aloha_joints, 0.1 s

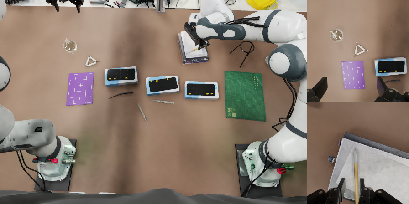R joints 13 39 16 -91 -11 127 -86, 620 -223 94, -2 1 -100, 89 46 -2, 30. L joints 9 4 -22 -94 5 95 -15, 561 425 401, -5 6 -100, 2 -100 -6, 88. Camera -150 25 1118, 36 1 -93, 3 -100 0
[0.149, 0.076, -0.384, -1.649, 0.085, 1.666, -0.264, 1.00, 0.228, 0.684, 0.273, -1.587, -0.194, 2.224, -1.509, 0.34]

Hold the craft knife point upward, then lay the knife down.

[0.149, 0.076, -0.384, -1.649, 0.085, 1.666, -0.264, 1.00, 0.238, 0.707, 0.265, -1.568, -0.214, 2.244, -1.513, 0.34]
